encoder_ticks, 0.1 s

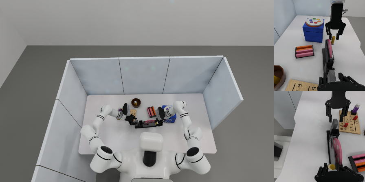R joints 49 110 -82 -59 -128 -95 102, 369 -90 102, -4 44 -90, 99 10 0, 28. L joints -40 -92 112 56 84 67 -100, 387 89 104, 7 -65 -76, -99 -11 0, 39. Camera -181 45 1381, 57 3 -82, 2 -100 -2
2606,3295,1111,1377,587,965,3204,28,1596,998,3323,2681,3004,2816,909,39

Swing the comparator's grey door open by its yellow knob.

2606,3294,1111,1377,587,965,3204,28,1597,986,3327,2668,3008,2807,921,40
